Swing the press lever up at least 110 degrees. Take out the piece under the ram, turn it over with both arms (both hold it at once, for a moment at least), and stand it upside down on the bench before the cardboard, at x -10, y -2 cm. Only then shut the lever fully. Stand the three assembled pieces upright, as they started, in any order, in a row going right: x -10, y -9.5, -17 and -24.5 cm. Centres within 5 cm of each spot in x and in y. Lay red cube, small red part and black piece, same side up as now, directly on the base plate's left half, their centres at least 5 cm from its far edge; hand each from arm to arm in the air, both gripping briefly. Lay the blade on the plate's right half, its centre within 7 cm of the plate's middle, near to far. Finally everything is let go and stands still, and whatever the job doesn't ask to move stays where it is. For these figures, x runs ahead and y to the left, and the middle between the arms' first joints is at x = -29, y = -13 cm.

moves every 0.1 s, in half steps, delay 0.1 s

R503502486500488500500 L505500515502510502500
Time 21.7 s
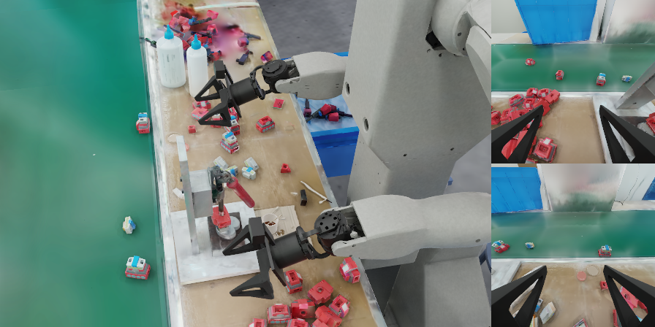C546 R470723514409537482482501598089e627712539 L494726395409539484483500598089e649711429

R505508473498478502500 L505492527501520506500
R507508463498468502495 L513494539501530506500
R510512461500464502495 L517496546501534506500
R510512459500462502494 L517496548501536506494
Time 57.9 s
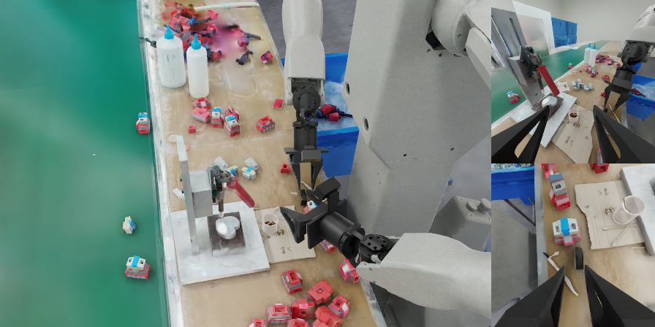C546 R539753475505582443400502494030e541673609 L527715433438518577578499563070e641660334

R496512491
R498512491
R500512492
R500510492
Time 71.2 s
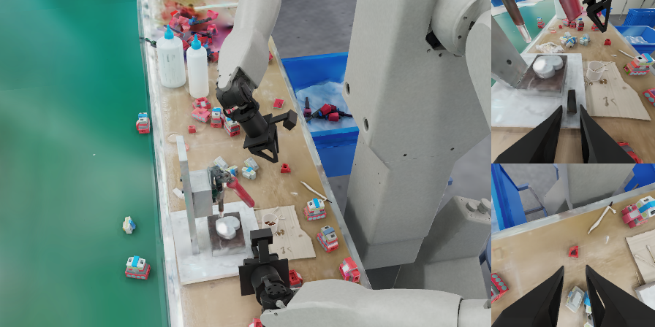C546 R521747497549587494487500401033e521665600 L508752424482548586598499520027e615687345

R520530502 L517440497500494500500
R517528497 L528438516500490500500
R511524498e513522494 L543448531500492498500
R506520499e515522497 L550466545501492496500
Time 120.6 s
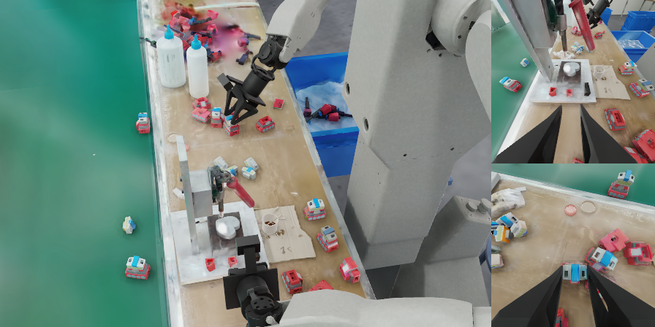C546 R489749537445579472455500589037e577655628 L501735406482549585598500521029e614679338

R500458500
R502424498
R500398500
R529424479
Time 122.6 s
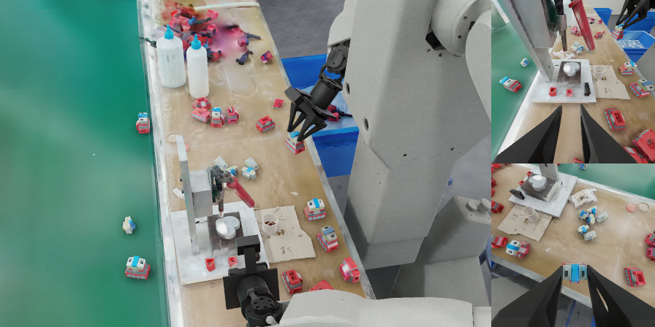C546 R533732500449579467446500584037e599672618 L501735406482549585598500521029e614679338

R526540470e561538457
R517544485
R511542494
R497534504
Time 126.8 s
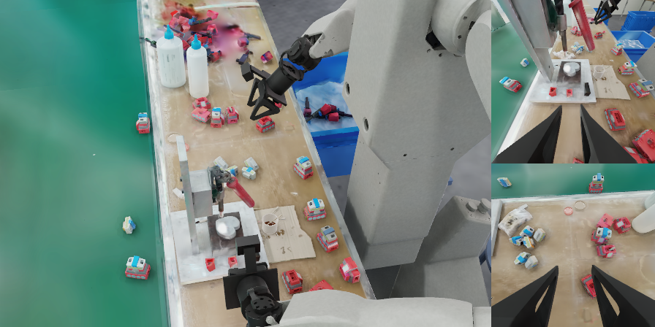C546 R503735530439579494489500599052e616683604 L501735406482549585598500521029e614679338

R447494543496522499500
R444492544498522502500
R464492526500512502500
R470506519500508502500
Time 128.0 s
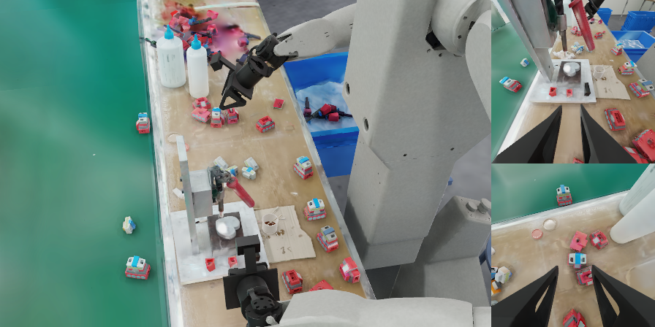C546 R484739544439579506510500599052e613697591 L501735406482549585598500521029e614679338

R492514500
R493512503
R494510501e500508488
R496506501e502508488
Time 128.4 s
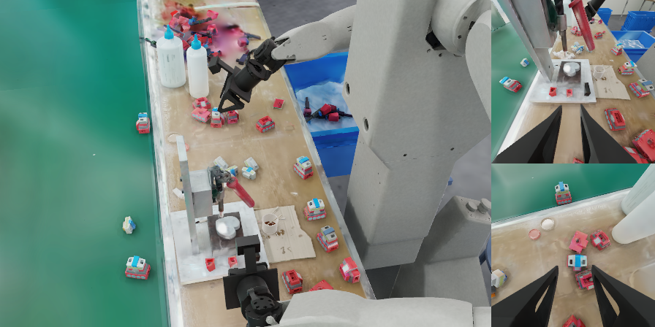C546 R483742544439579506510500599052e612697591 L501735406482549585598500521029e614679338

hold
hold
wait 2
R495508505
R490516510
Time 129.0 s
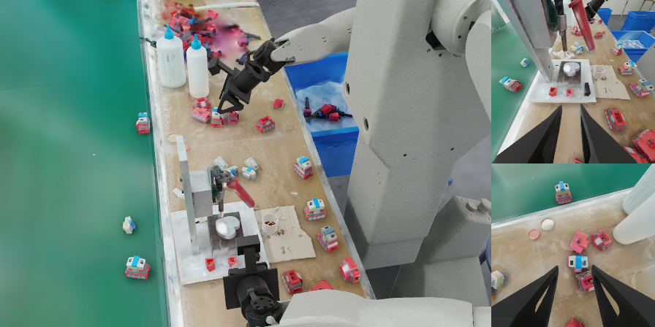C546 R483743544439579506511501599052e612698589 L501735406482549585598500521029e614679338

R487518512
R488512508
R491510504
R491510502
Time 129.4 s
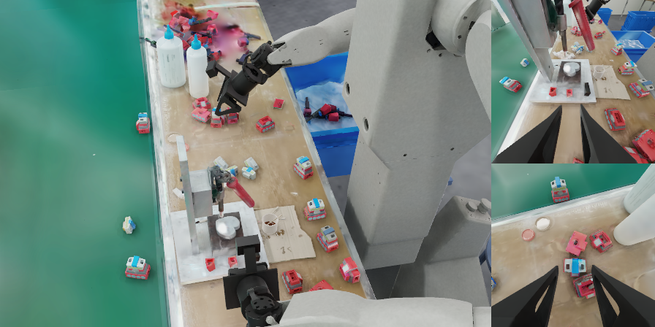C546 R481746546439579506511501599052e611698589 L501735406482549585598500521029e614679338

R491512502
R491512502500498500500
R493510503
R495504503502500500494
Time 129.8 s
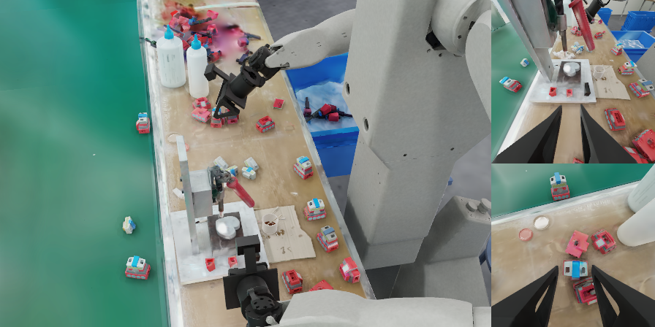C546 R480749546439579505510501599052e610699589 L501735406482549585598500521029e614679338

R496500501502500500494
R496498499500500502489
R498498502500500502489
R500500502500500500489
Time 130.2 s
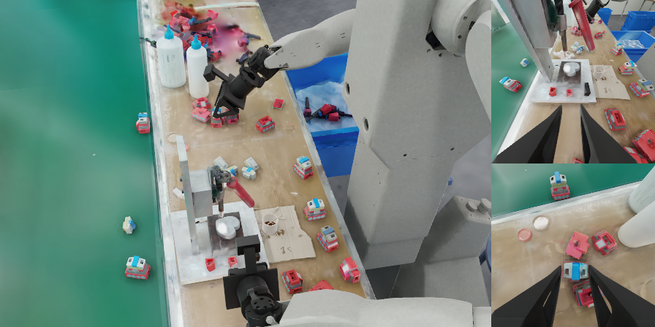C546 R479749546439579505510501600040e609699590 L501735406482549585598500521029e614679338

R500500502500500500489e503502494
R500500502500500500494
R502502498500500500494
R502500498500500500494
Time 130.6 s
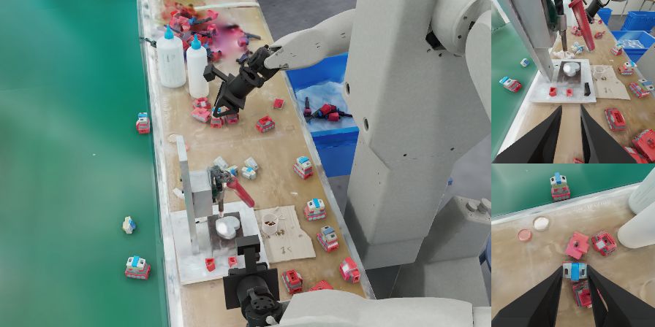C546 R479749546439579505509501600037e609699590 L501735406482549585598500521029e614679338

R500500500500500500505
hold
hold
R500478500
R502456498
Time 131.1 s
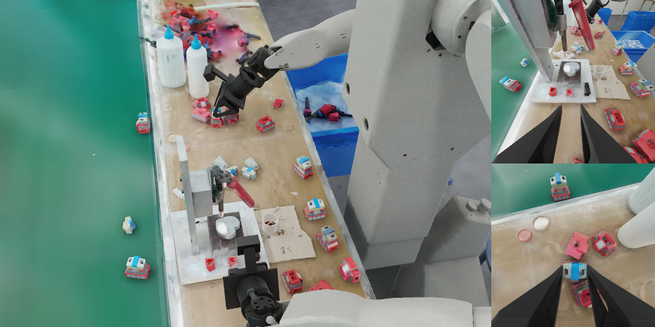C546 R479749546439579506509500600037e610699589 L501735406482549585598500521029e614679338

R503418496
R506398491500496500500
R525428468500484502500
R540464451500474502500
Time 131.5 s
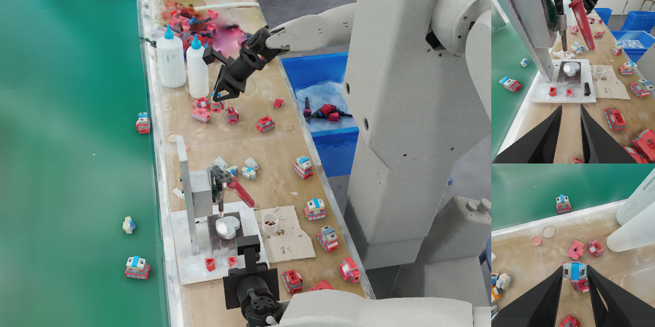C546 R480732545438579504507500600037e610698590 L501735406482549585598500521029e614679338

R549496457501474496500e503446566
R548500463502474498500e494438574
R545498456502470500500
R540498461502476500500
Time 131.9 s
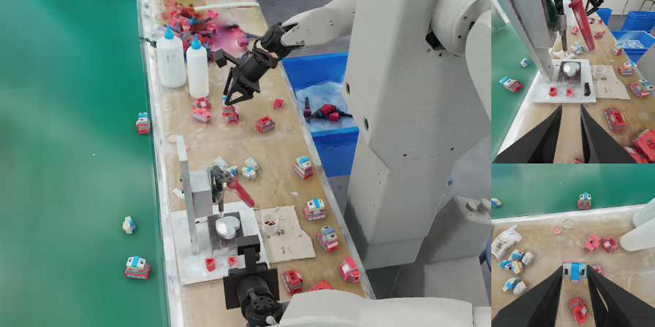C546 R488730535439579492489501599037e610690600 L501735406482549585598500521029e614679338

R545502458500476498500
R546500452500472500500e469440563
R543502459502474500500e459438565
R543500459504472503500e454440560
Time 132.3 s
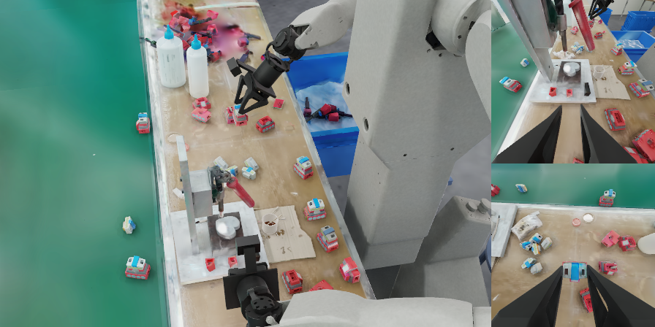C546 R497731526442579481472502596037e608682608 L501735406482549585598500521029e614679338

R546498454502468502500
R543498459500474500500
R540500461502476500500
R544500454502472500500e451468529
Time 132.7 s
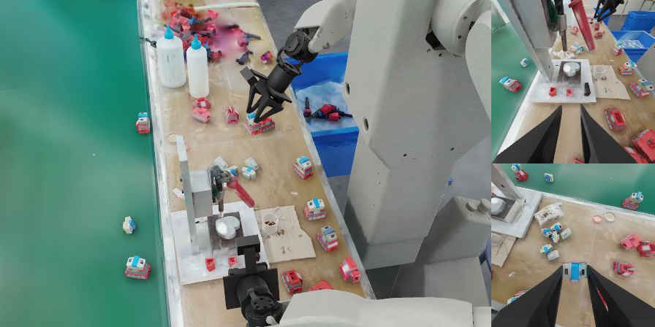C546 R506731517446579471454501589037e601673617 L501735406482549585598500521029e614679338

R541500455500474500500e448468528
R526490462501474504500
R529490457501472504500
R535496456498474500500
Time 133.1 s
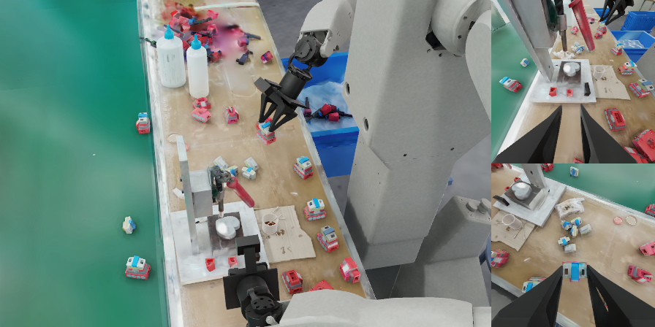C546 R515732508452579462438500579037e594669621 L501735406482549585598500521029e614679338

R535496458500476502500
R537496456501472504500
R532496459500476502500e465502501
R533494458500476502500e464506499
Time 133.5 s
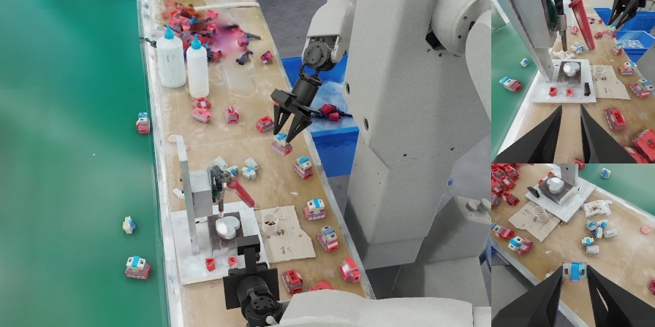C546 R525732498462579453424502565037e590670621 L501735406482549585598500521029e614679338

R531494455501472504500
R527492458501476504500
R528494459500476502500
R536496450500472502500
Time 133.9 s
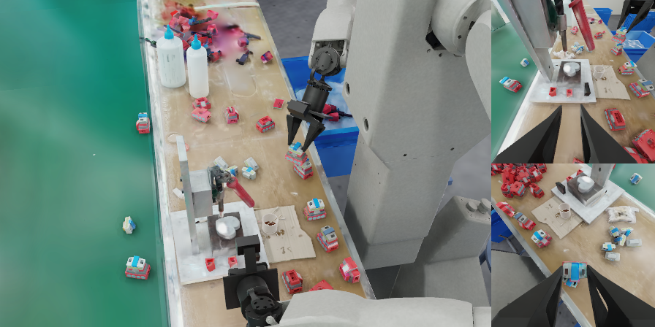C546 R533732490470580447414501550037e585672619 L501735406482549585598500521029e614679338

R531496455500476502500
R523512458497480504500e469524482
R526530460498480502500e465526481
R521534465500482502500
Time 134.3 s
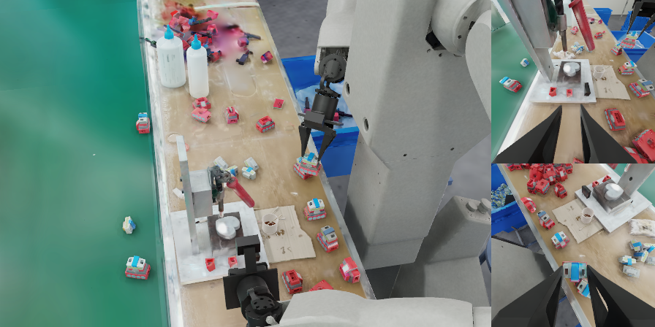C546 R542734481480579442406502534037e581677616 L501735406482549585598500521029e614679338

R498532479499492504500
R491532492
R494534499
R498532500
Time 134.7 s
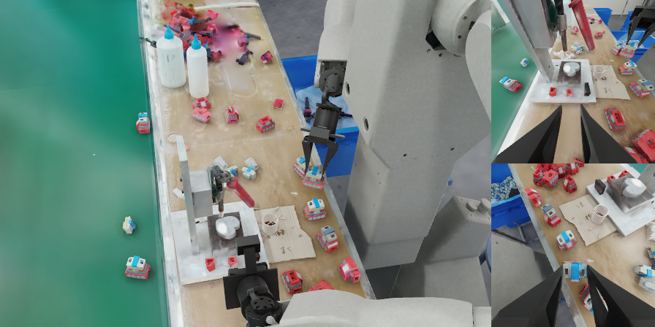C546 R543741478483579441404501529037e578680613 L501735406482549585598500521029e614679338

R499522496
R496514497e486502499
R498512498e484498501
R494512501
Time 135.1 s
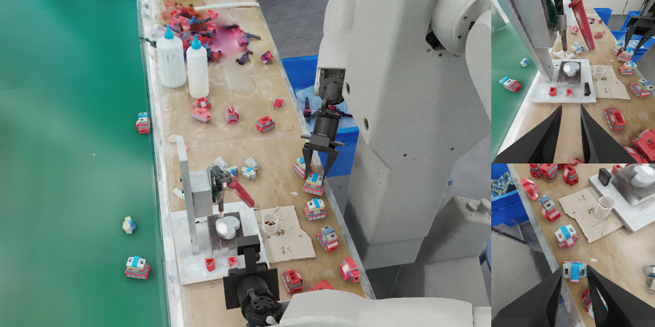C546 R544746477484579441404501528037e578681613 L501735406482549585598500521029e614679338

R491514502
R493516503
R496510501
R496504501500500502516
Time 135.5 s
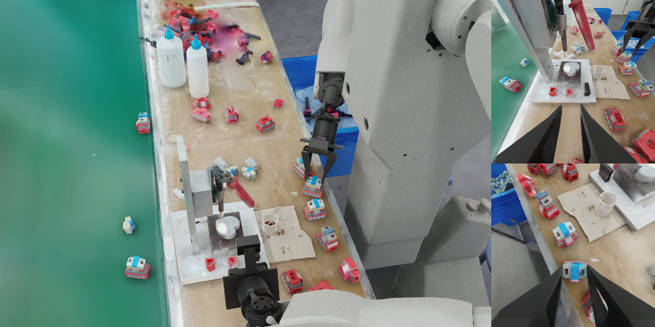C546 R543748478483579441404501529037e577681612 L501735406482549585598500521029e614679338

R498500500500500500516
R498500500500500500511
hold
hold
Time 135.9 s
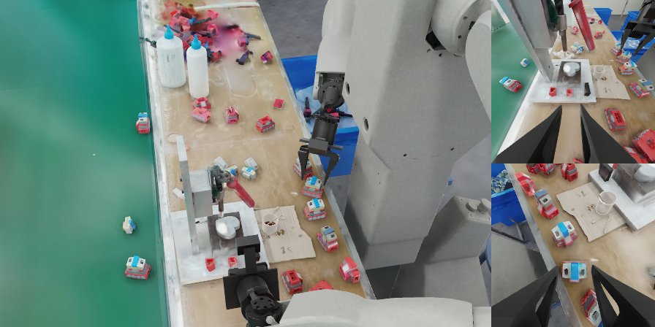C546 R543749478483579441404501529052e577681613 L501735406482549585598500521029e614679338

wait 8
R501484506
R504466513
R498438522
R485422534
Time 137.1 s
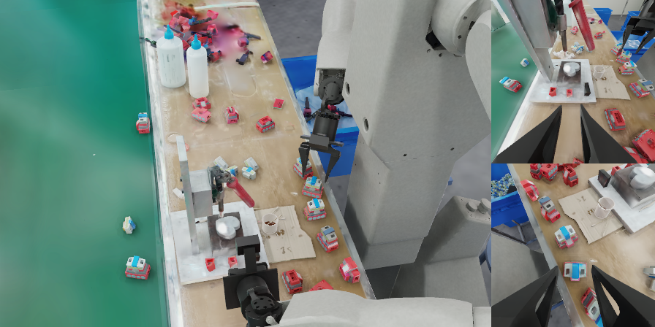C546 R543744478483579440404501528052e576679614 L501735406482549585598500521029e614679338

R471420533
R466424530
R469444521
R477462516
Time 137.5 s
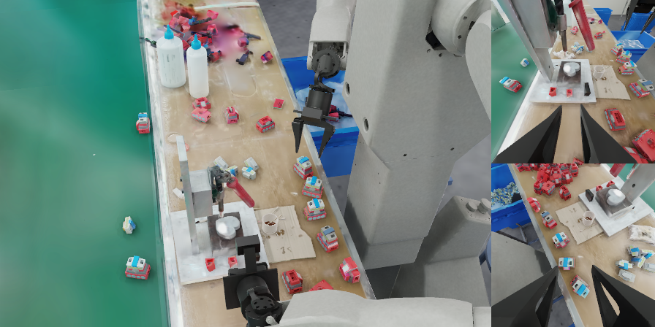C546 R537729483483579441404501529052e572671619 L501735406482549585598500521029e614679338

R490482508e480478510
R499494506e487486506
R497498506
R496498501
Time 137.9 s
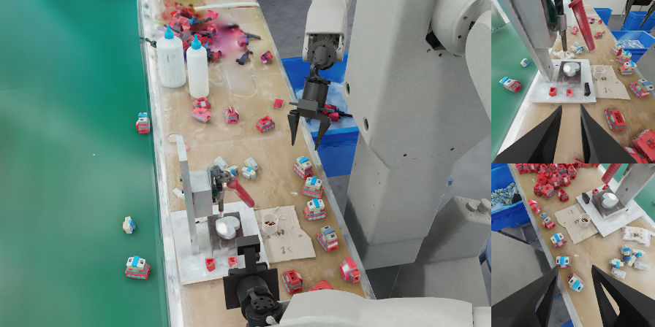C546 R536726485484579441404501528052e569667621 L501735406482549585598500521029e614679338

hold
hold
hold
hold
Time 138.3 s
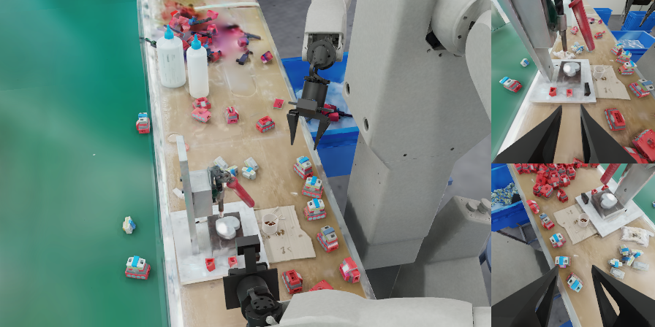C546 R535725485484579441404501528052e569667621 L501735406482549585598500521029e614679338

hold
hold
hold
hold
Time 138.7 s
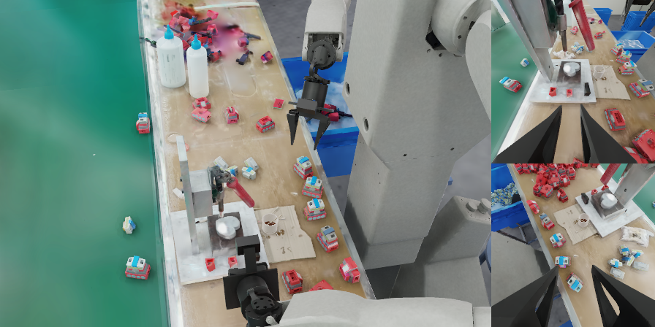C546 R535725485484579441404501528052e569667621 L501735406482549585598500521029e614679338

hold
hold
hold
hold
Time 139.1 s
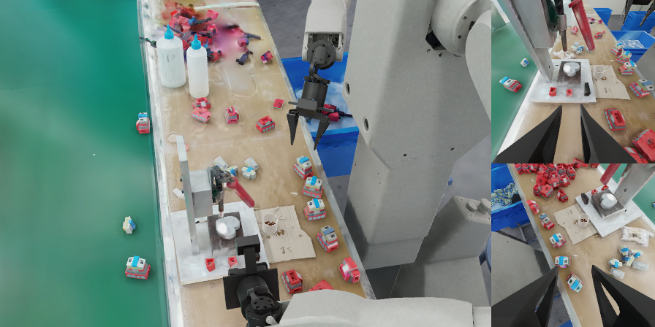C546 R535725485483579441404501528052e569667621 L501735406482549585598500521029e614679338

done
